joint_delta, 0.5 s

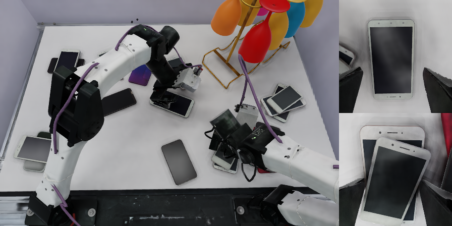R joints 37 72 31 -33 23 51, 191 -210 20, 45 -16 -88, -30 -95 2, 77. L joints -33 138 123 -68 36 77, 363 -27 62, -25 -53 -81, -91 41 2, 89. Camera -5 -6 704, 42 -1 -91, -1 -100 1

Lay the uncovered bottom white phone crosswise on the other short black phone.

R496460555410493492514 L500498454546498498501
